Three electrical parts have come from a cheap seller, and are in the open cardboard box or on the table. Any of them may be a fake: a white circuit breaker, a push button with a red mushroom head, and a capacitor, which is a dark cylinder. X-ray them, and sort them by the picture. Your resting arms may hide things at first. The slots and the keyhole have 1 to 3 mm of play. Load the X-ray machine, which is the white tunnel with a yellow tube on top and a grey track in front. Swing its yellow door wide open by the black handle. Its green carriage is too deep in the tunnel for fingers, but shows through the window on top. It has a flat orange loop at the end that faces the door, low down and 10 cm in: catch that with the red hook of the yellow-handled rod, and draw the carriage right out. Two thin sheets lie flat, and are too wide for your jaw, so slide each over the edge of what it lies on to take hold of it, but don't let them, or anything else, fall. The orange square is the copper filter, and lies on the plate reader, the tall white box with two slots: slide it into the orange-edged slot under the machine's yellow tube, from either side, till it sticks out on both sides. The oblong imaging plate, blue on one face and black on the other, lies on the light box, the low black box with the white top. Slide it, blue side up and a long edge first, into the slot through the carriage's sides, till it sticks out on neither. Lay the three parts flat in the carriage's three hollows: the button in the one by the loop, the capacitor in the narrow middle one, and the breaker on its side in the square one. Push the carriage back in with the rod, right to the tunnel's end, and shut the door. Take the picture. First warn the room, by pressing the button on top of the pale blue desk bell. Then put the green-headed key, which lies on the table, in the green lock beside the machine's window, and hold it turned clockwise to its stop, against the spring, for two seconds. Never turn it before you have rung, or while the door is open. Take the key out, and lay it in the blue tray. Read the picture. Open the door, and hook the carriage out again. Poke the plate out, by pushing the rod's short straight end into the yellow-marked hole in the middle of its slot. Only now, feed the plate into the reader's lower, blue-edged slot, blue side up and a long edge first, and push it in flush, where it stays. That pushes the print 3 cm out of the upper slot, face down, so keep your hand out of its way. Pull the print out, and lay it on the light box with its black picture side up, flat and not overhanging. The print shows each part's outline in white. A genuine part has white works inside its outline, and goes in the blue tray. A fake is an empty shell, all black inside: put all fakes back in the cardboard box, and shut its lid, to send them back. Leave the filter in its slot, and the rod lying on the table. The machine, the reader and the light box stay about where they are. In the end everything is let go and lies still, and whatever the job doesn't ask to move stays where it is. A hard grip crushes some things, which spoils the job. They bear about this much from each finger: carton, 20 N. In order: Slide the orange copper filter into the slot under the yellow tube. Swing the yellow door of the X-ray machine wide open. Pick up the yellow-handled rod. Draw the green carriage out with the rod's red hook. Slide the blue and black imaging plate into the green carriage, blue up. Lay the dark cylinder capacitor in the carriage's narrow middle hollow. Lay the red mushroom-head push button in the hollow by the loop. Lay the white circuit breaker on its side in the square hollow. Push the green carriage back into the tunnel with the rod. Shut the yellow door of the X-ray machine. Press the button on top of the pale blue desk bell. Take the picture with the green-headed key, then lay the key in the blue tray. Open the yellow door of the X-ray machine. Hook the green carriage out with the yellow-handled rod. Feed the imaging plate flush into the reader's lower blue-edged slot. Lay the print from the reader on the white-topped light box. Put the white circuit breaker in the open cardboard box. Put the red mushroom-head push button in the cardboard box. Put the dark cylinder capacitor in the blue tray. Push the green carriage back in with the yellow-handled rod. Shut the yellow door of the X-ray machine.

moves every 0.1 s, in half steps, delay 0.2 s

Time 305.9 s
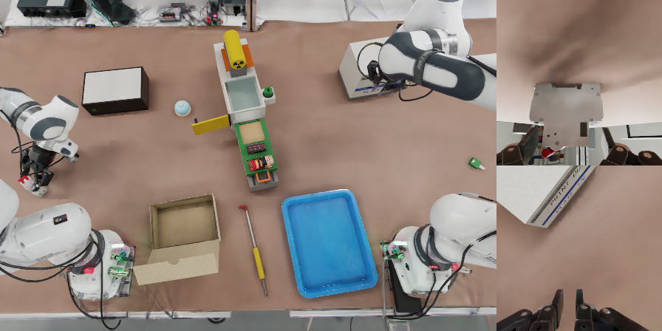C570 R602703386500600500579500439015e622594276 L301751324443553437574500433053e355609314

L502496500500500500460
L502496498498500500460
L502496498498500500460
L502496498
L502496498
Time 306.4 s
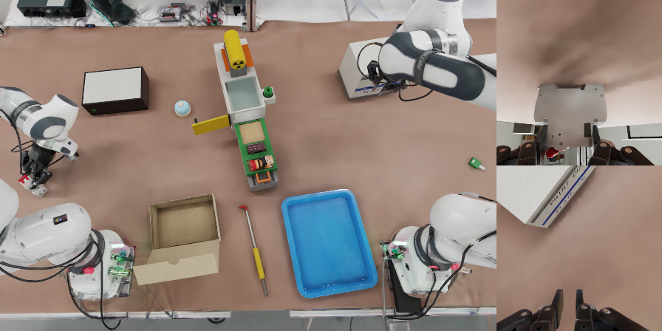C570 R602703386500600500579500439015e622594276 L301751324443553437574500433045e355609314

L502496498
L502496498
hold
L502496498
L502496498
L502496498
L502496498
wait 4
L500494500
L500488500
L500468500
L500446502
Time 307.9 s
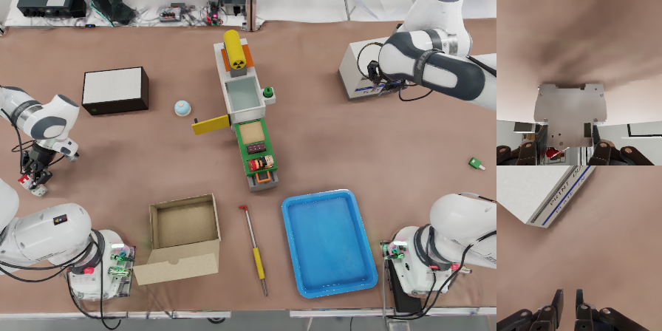C570 R602703386500600500579500439015e622594276 L301750324442552437574499432045e355608314

L500408504
L502374504
L508338516514498500490
L514314524522498502490
L530320554536496502490
